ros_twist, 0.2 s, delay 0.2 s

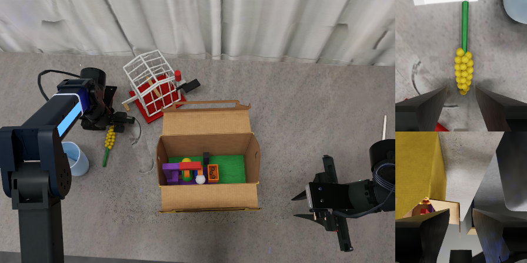R 242 -193 241, -3 70 -71, -100 -5 0, 29. L 500 276 29, 7 -1 -100, 9 100 -1, 42. Camera 138 -3 873, 39 2 -92, 2 -100 -2

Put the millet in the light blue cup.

right_twist: {linear: {x: 0.000, y: 0.000, z: 0.000}, angular: {x: 0.00, y: 0.00, z: 0.00}}
right_gripper: {position: 0.029}
left_twist: {linear: {x: -0.001, y: 0.000, z: -0.027}, angular: {x: 0.00, y: 0.00, z: 0.00}}
left_gripper: {position: 0.043}
